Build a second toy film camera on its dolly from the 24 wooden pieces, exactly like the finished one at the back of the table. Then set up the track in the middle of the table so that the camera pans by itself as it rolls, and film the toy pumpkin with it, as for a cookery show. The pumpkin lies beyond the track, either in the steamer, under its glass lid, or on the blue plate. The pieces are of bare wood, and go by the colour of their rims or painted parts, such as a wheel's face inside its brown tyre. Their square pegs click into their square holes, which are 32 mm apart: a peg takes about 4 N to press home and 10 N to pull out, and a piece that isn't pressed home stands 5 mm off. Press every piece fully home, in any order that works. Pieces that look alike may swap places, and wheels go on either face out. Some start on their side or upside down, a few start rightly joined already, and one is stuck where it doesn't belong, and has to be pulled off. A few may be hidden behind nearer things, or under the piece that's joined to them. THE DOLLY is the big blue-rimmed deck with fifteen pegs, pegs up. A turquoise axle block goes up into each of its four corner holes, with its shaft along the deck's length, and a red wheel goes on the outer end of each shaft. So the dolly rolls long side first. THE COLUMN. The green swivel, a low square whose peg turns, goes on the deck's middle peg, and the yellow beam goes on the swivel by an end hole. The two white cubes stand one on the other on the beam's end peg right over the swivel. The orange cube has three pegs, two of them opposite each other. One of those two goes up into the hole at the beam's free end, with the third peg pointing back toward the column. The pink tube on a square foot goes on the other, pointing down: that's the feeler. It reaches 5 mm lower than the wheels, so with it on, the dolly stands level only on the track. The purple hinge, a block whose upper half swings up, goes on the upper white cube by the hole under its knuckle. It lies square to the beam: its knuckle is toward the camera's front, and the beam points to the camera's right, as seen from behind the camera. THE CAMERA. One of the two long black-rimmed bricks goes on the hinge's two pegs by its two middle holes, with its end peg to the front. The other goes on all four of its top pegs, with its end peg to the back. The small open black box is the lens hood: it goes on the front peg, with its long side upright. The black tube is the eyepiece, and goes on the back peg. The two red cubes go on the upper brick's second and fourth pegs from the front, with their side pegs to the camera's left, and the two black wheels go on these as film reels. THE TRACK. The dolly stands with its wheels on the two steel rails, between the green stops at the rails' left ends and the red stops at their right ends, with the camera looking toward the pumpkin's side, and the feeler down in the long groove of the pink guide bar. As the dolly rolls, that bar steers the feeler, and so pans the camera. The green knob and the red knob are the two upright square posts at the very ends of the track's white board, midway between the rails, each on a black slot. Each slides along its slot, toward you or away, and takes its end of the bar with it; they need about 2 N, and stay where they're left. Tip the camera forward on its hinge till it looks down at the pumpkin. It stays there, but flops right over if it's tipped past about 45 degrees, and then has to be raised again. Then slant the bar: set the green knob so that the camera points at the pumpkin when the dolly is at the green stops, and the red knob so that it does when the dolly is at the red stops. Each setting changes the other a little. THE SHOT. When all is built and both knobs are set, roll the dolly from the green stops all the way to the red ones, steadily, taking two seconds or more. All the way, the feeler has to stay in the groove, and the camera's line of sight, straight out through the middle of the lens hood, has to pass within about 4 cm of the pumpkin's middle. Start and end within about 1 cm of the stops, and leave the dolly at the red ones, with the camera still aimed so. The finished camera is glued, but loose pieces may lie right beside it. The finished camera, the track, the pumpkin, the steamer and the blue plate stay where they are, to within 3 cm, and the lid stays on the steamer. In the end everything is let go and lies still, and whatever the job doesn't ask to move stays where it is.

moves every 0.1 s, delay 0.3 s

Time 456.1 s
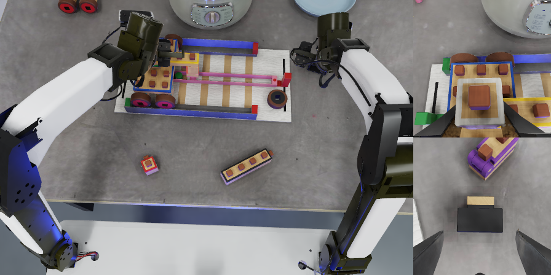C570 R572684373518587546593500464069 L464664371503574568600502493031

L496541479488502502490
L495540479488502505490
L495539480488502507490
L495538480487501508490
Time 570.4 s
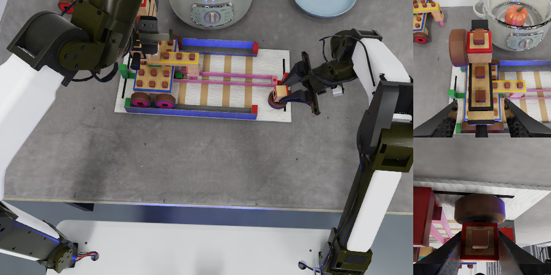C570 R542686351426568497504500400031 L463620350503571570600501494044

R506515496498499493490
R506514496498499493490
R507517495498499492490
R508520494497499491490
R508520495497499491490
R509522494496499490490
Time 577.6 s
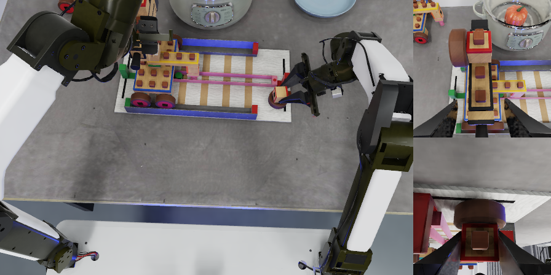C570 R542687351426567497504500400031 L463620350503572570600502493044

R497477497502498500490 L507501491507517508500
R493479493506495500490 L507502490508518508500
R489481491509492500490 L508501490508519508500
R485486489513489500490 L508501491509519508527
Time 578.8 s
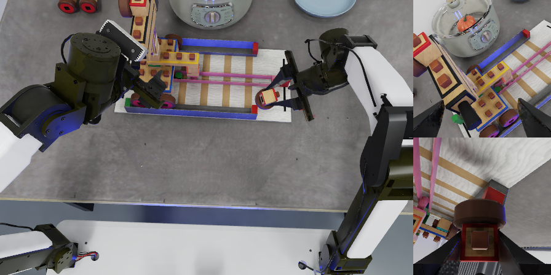C570 R530674342426567500530533411031 L468626338531559575574535442070

R484492491520487499490 L507505489508519508500
R484492491520487500490 L508506488508519508500
R484492491520487500490 L508506488509519508500
R483491491521486500490 L507507488509519508500
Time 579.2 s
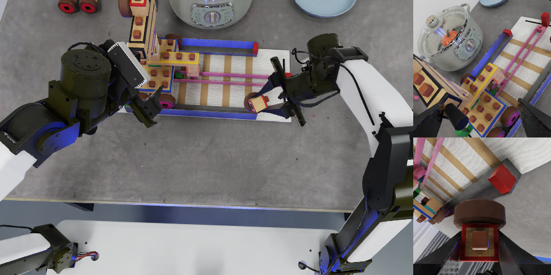C570 R523672337426567503544552427031 L470629333542556571555547431070

R483491491521487499490 L507508488508519508500
R483491491521487500490 L507508488508519508500
R483491492521487500490 L507509487508520507500
R483491492521487500490 L507510487508520507500
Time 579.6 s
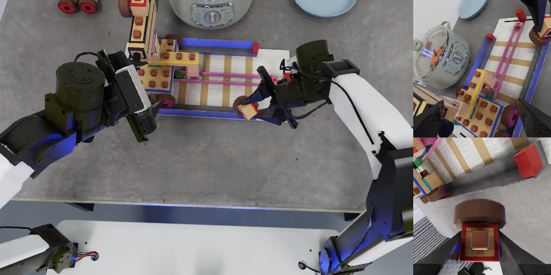C570 R517669332425566505555566448031 L472633329552554566532559426070

R483490492521487500490 L507510487508519508500
R483490491521487500490 L507510487509519508500
R483490491521487500490 L507511487509519508500
R483490492522487501490 L507512486508520507500
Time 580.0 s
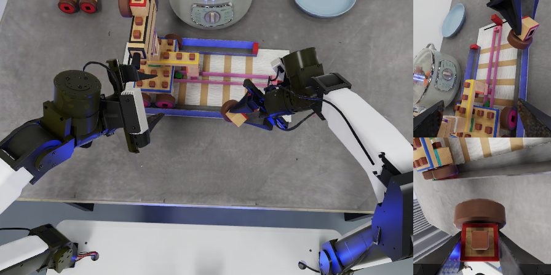C570 R510667328424565507562574474031 L474637324561555557508567426070

R483490492522487501490 L507512486508520507500
R482489492522488501490 L506512486508519508500
R482488492522488501490 L506513486508519508500
R483489493521488501490 L507515488506517507500
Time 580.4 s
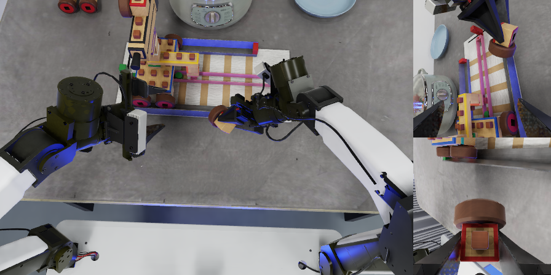C570 R503665323423563508564577502031 L476642320568556547484574434070

R485490495518489501490 L508514490504514505500
R489491496515492501490 L507511493503510504500
R491492498513494501490 L508509495502507502500
R492492499512495501490 L508507497501505501500
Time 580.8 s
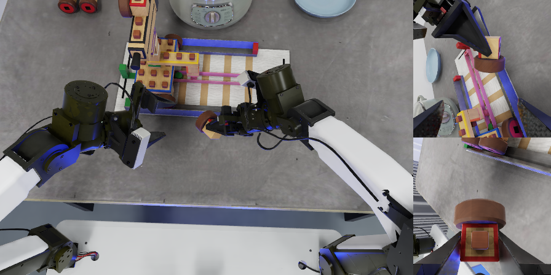C570 R497662318422561509561574529031 L478646316571559538465577447070

R493492499511496501490 L507506498501504500500
R493492499510496501490 L506505498501504500500
R494493500509496501490 L506505499500503500500
R495493500508497501490 L507505499
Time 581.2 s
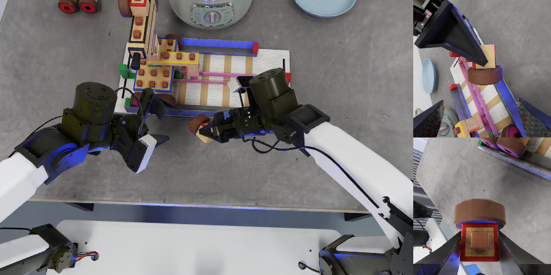C570 R493661316421561509558569543031 L480650316572561534458577452070

R496493501507498501490 L505504499
R497494502506499502490 L503501499
R498495503504500502490
R498494504504500501490 L500501498
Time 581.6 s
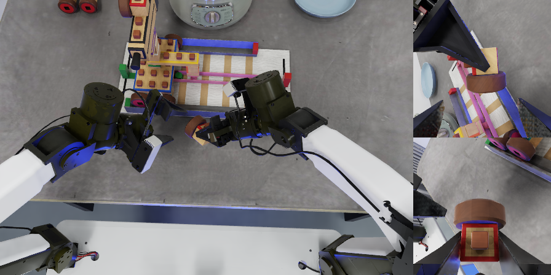C570 R492660315421560509556566550031 L482652316572561532456577453070

R498494503504500501490
R499494503504500501490
R499495503503500501490
R499495503503500501490
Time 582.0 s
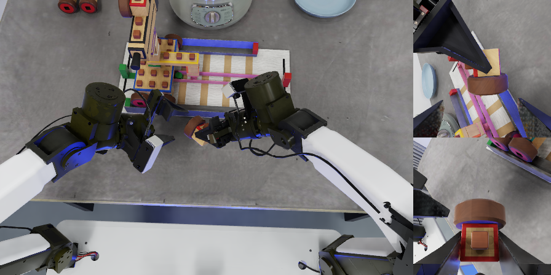C570 R491660315421560510556566551031 L483652316572561532456577453070

R499495503503500501490
R499494503503500501490
R499494503503500502490
R499496503
R499496502
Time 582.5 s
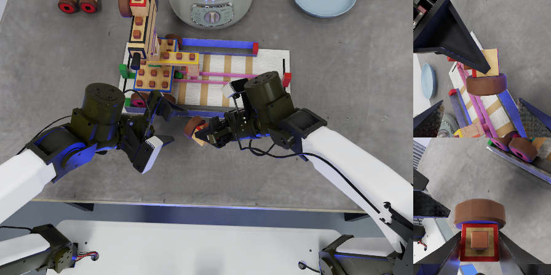C570 R491660315421560510556565551031 L483652316572561532456577453070

R499496501
R499496501
R499496501
R499496501
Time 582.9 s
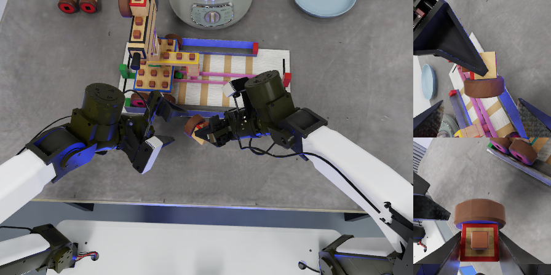C570 R491660315420560510556565552031 L483652315573561532456577453070

R499496501
R499496501
R499497501
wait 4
L502502501
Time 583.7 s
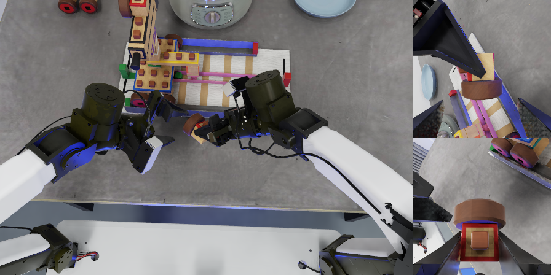C570 R491659315420559511555565553031 L483652315573561532456577453070

L505504502500499499500
L509508504499498499500
L511511506498496500500
L507508506499496500500
L506506505
